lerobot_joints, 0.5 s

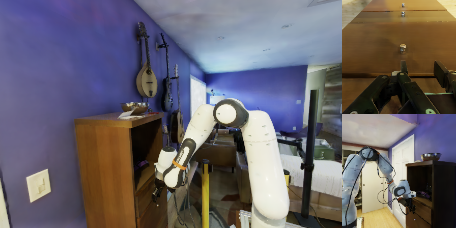R joints -9 12 3 -142 -6 171 -2, 551 -48 99, 31 -3 -95, -4 100 -4, 42. Camera 121 604 702, 43 -90 -12, -90 -42 -4
{"j1.pos": -9.0, "j2.pos": 11.5, "j3.pos": 3.2, "j4.pos": -142.3, "j5.pos": -5.9, "j6.pos": 171.2, "j7.pos": -1.7, "grip.pos": 48}

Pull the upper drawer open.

{"j1.pos": -11.7, "j2.pos": 6.2, "j3.pos": 4.2, "j4.pos": -136.7, "j5.pos": -2.3, "j6.pos": 156.9, "j7.pos": -7.9, "grip.pos": 49}
